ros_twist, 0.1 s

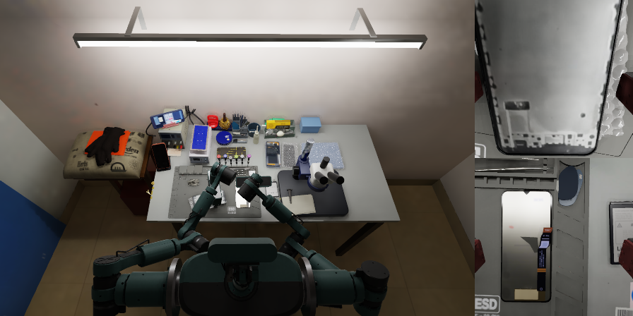R 498 -67 105, 41 1 -91, 3 -100 0, 86. L 468 117 18, -2 8 -100, 98 20 0, 86. Camera -124 18 1267, 55 -1 -83, -1 -100 1

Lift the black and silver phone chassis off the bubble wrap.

right_twist: {linear: {x: 0.000, y: 0.000, z: 0.000}, angular: {x: 0.00, y: 0.00, z: 0.00}}
right_gripper: {position: 0.086}
left_twist: {linear: {x: -0.010, y: 0.000, z: -0.011}, angular: {x: -0.02, y: -0.03, z: -0.02}}
left_gripper: {position: 0.086}
